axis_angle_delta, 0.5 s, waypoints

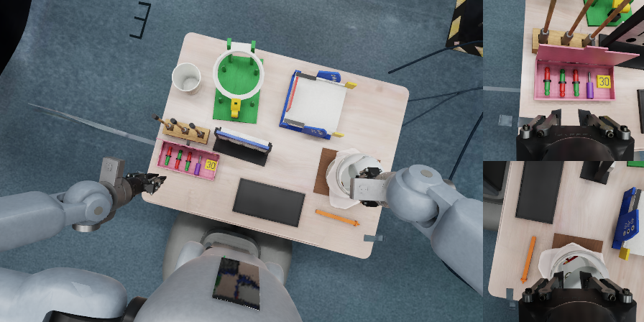R 330 -263 248, 3 2 -100, 98 21 3, 24. L 209 271 127, 26 -25 -93, 0 -97 26, 26. Camera 273 36 1138, 4 1 -100, 26 -97 0

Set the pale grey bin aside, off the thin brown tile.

right position: -1.8 1.2 -0.9; rotation: 0.02 0.02 -1.00 21.5; gripper: 2.4
left position: 0.0 0.0 0.0
